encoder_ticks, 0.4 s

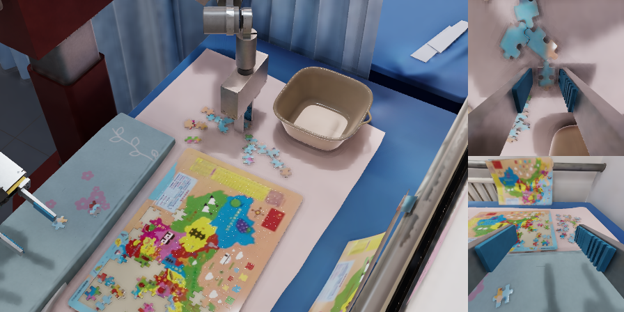R joints 47 -93 82 122 -33 -12 -153, 286 -397 151, 93 0 -36, 0 -100 0, 74. L joints 29 97 -22 -56 -53 93 120, 408 142 15, -1 -1 -100, -4 100 -1, 34. Camera 888 -686 1051, -33 54 -77, 85 52 0
2584,992,2977,3441,1671,1909,307,74,2376,3156,1801,1405,1443,3106,3418,34

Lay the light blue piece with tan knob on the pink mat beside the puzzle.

2584,992,2977,3441,1671,1909,307,74,2375,3156,1805,1409,1443,3104,3419,13
